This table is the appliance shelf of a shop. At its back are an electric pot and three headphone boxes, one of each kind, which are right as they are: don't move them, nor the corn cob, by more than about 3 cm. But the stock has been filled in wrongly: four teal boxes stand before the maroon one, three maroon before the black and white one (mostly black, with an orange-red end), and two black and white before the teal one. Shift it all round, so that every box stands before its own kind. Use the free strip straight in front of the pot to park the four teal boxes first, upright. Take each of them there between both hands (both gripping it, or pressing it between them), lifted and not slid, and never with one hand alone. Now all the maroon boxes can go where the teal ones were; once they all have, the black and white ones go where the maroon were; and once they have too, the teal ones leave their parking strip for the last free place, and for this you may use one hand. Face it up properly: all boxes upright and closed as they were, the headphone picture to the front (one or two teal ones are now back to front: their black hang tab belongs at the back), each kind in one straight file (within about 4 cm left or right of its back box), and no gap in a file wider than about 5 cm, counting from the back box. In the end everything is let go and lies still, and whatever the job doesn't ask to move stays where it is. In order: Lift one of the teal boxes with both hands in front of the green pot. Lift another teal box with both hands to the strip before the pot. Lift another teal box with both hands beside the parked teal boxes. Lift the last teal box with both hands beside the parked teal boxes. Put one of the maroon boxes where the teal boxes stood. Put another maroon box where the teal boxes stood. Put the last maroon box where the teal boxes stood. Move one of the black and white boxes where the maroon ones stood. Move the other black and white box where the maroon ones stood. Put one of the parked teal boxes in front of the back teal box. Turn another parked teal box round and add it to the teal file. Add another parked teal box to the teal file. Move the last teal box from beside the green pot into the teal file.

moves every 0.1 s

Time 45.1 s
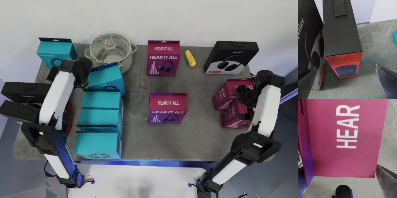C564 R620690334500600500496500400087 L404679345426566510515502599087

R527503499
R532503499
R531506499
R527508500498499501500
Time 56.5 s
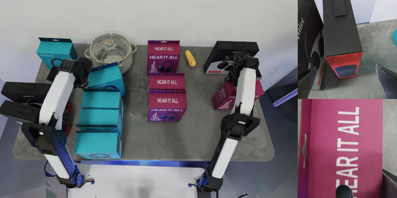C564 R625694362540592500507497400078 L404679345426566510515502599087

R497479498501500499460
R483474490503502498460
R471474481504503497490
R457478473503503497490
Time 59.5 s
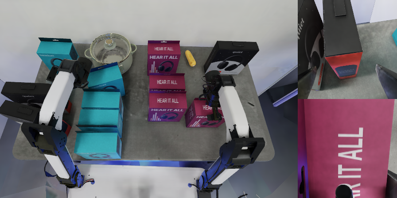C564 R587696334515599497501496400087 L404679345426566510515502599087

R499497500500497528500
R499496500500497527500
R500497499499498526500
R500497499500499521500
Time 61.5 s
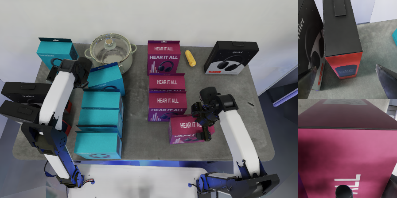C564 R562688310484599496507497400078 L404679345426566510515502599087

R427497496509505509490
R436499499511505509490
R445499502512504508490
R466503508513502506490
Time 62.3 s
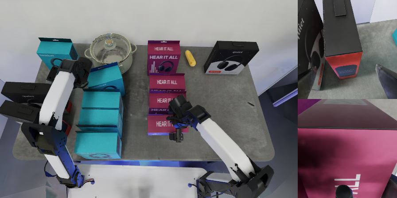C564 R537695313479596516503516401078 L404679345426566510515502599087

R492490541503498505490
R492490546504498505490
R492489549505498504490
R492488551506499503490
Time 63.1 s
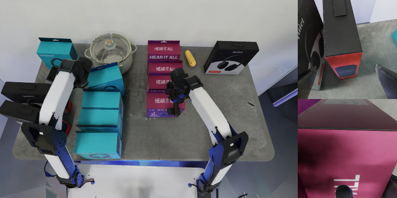C564 R535695342477597512503513401078 L404679345426566510515502599087

R496489514506499503490
R495489509506499503490
R495489509506499503490
R495489509506499503490
R495489509506499503490
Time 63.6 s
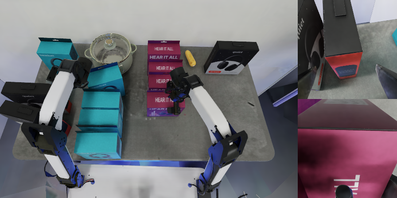C564 R535695343477596513503514401078 L404679345426566510515502599087

R496489509505499503490
R496491508505499503490
R496493506504500502490
R497497503
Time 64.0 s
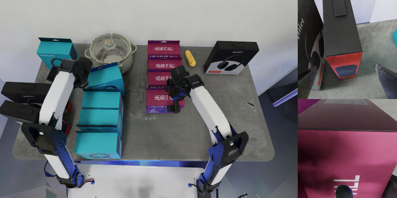C564 R535693345475595517503518402078 L404679345426566510515502599087

hold
hold
hold
R500501494493500500490 L489504501500499499500
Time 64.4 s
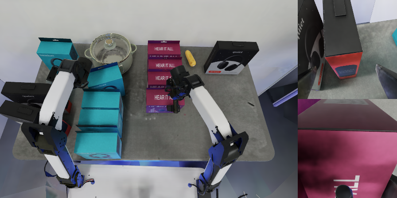C564 R534692345475595517503519402078 L404679345426566509515502599087

R501503490487500500490 L477508502500498498500
R501506487483500499490 L466512502500497496500
R502509483480499499490 L463513501500497495500
R502512482481499499490 L466512501500497496500
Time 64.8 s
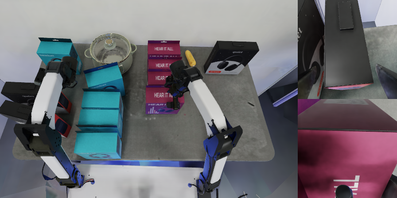C564 R534692346474596507502508400078 L391683344428569505509502600087

R502513483483499499490 L470510502500498497500
R502515486487500499490 L474508502500498497500
R502516487489500499490 L476508502500499497500
R502513487491500499490 L479508502500499497500
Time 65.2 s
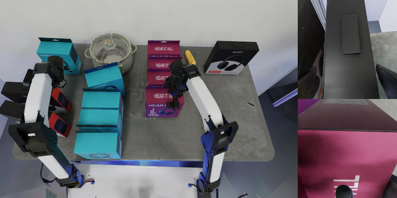C564 R534694346475597500502501400078 L380686344430572502505502600087

R501510488491500500490 L481506502
R501507487492500500514 L489505502
R501507487492500500511 L496503502
R502506486492499499509 L501502502500500499460
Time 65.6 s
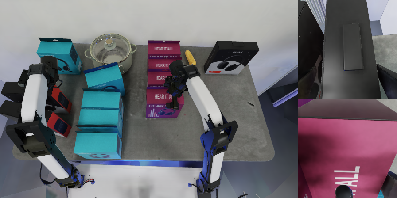C564 R533695346473596500502500400087 L376687344431572501504502600081

R504507486492499498500 L501501502500500499460
R504507488493500498500 L501501502500500500460
R503506491495500498500 L501501501500500500460
R503505492495500498500 L501501501500500500460
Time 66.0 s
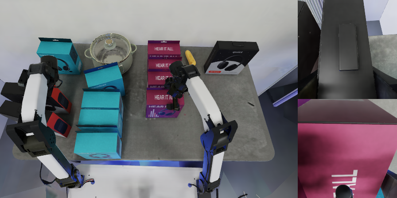C564 R534696344474596496503496400087 L376687344431572502504502600062

R502504495497500499500 L501501501500500500460
R501502497
L501501500
R502487504502500502500 L501488500500502500490
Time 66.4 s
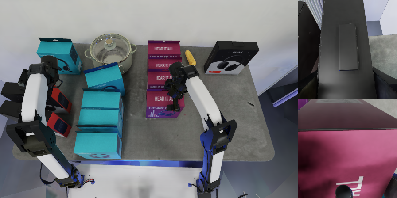C564 R534697343475597493503494400088 L376687344431572501504502600062

R504475507504500503500 L501475501500504500490
R507463507507501505500 L512456503502515505490
R508459504507502506500 L520441504504524513490
R509450501514497505500 L534436505503532518490
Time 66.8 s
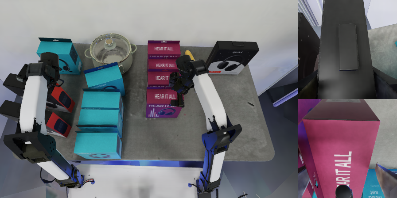C564 R537683345469595502502502400088 L385675346432571518527501596062

R509444500521491503500 L539438506501534522490
R508449498528477496500 L542444505498535524490
R507458497533467489500 L543445504499534524490
R504466497534460484500 L543445502499533525490
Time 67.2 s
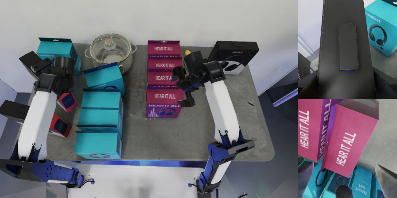C564 R540667342469593519525527407088 L402660349435560546565513575062

R502469498535458483500 L543446500499533525490
R501471499535458482500 L541449495499533525490
R500470499535458482500 L540450491499532525490
R499469499535458481500 L539452488500532525490
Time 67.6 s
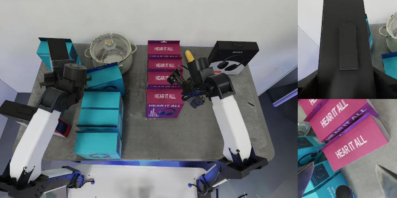C564 R540656338472587541578546457088 L425644348452547574587540530062

R499469499535459481500 L539455488500532524490
R498469498535459481500 L539457487501532523490
R497468498536459481500 L542459488501533522490
R496468496536459481500 L544461488503534519490
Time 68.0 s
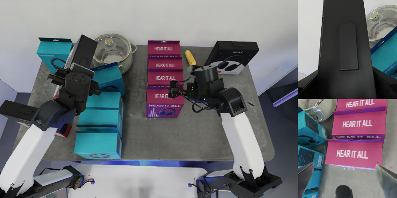C564 R540647335466576555594529518088 L444634343478543588576563488062

R495468495536459481500 L545463488504535517490
R494468493536458482500 L548469488504536515490
R494468493537459482500 L550473488504537512490
R493468491538459482500 L552480487504537509490
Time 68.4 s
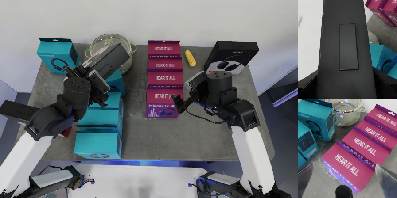C564 R539640331454565560578497563088 L462629339509544589553574458062

R493469490538459482500 L555484486504538507490
R493470489538460483500 L556489486503538505490
R493472487539460483500 L556491486503538503490
R494473488537464485500 L551492488504535501490
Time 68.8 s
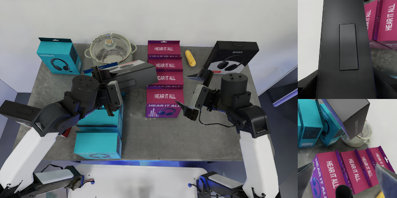C564 R537633326437553557534453582088 L483632333545552573520574435062

R495475489534468487500 L547491489505533499490
R496480491526476491500 L534487493506524497490
R497485494519483494500 L524484497507517496490
R498489497511491497500 L512480501508508496490
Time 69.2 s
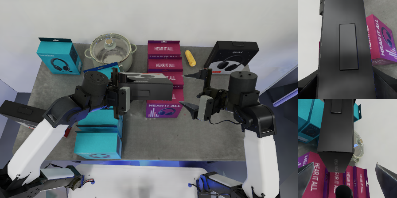C564 R537627323427546550500427568088 L498637329564556552495571430062

R498492498506496500500 L505478503508503495490
R498493499504498501500 L502477502508501495490
R498493500504499502500 L502477501508501494490
R498493500503499502500 L502477502507501494490
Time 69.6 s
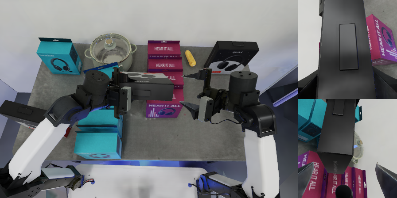C564 R537627322426546549498426567088 L498637329564556552495571430062

R498492500503499502500 L501477502507501494490
R498493499503499502500 L502481501506501495490
R499496500 L501488501504501497490
R500498500 L501494500
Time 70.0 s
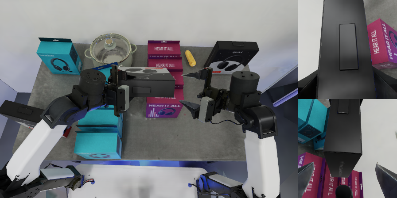C564 R536626322425544550499424565088 L498632329567550555497575434062

L500498500
hold
hold
R489502504500502499500
R478504508500504498500
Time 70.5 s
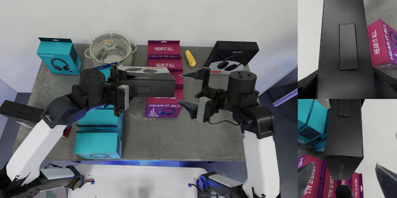C564 R533626322425544550498424565088 L498632329567550555497575434062

R469507511500506497500
R465509512500507497500
R467507510500505498500
R471506509500505498500
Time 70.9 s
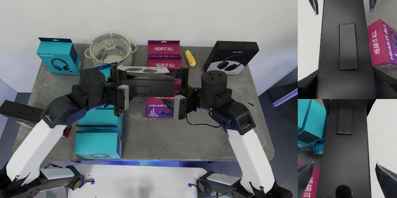C564 R521629325428547552498424565088 L498632329567550555497575434062

R475504507501504498500
R476502507501503499500
R479501506501503499500
R481501506
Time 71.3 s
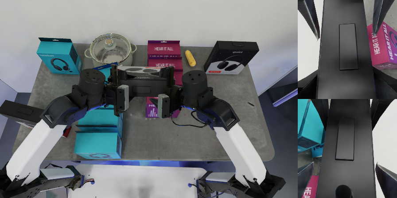C564 R510631326431549553497425566088 L498632329567550555497575434062

R490500504
R497499503
R500498502501501500460
R500498502501501500460
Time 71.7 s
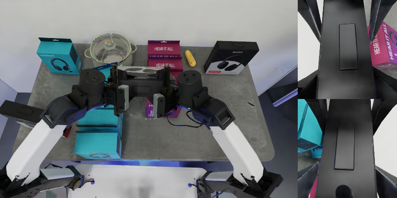C564 R508632327431549554498425566074 L498632329567550555497575434062

R501498502501501500460
R500500501500500499460
R500500501500500499460
R500500501500500500460
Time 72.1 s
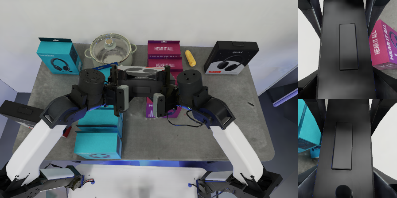C564 R508631327431548554498424565061 L498632329568550554497576435062

hold
hold
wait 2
L500501500500500501527
L500502499500500501527
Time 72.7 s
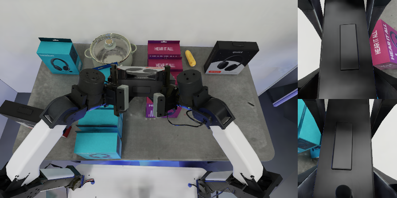C564 R508632327432549554498425566061 L498630330568548555498577436074

L490496490499500501522
R499495500 L478496479496500503500
R500494500 L467490470495500503500
R501495500502501500490 L463488467495499503500
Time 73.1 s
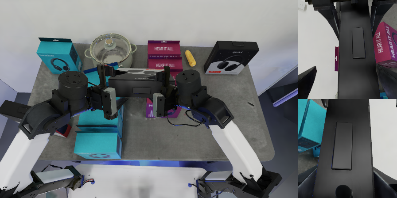C564 R508633327432551553497426567061 L490620322569544558501579439087

R514490506499510501490 L459496470492491500500
R527483512497519502490 L457506474489484498500
R544477520494530504490 L455522486487471492500
R555476524492537506490 L454535495485463488500
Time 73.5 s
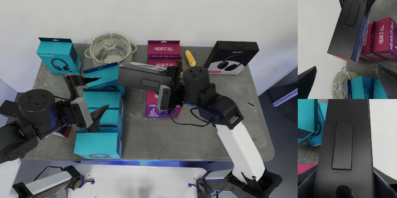C564 R519627331446553566515430569061 L474617314558540571524575438087

R560481524491540508490 L455542502485458484500
R559485522492541509490 L457544503486456482500
R558491521493541511490 L458546502488456481500
R558495521494541512490 L458547502490456482500
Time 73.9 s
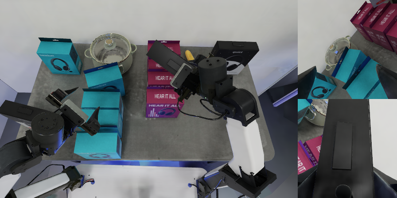C564 R540622340478556580555440558061 L458630316525539588570556455087

R558501521495541513490 L459547501492456482500
R557505521497541514490 L459549499493456483500
R556512520498542514490 L459549497494456483500
R555516520500542515490 L459548497495456484500
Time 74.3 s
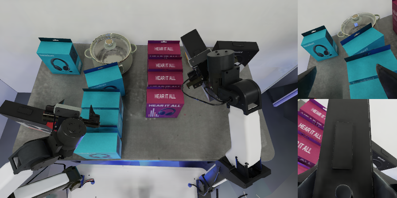C564 R560626347509560579585454525061 L443644316487543589595531499087

R555522520501542515490 L460549496496456485500
R554524521503543515490 L460548494497456485500
R554525521505543514490 L460546492498455485500
R554527519506544513490 L461544490498455486500
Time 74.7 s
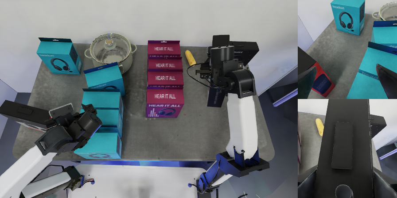C564 R579637355536565567593471478061 L430661316453552572586508551087

R555530517507544511490 L462542487497455488500
R556532516508544510490 L463541485496456489500
R557534514509545509490 L463536485494459492500
R557535513510545508490 L464531484493463494500
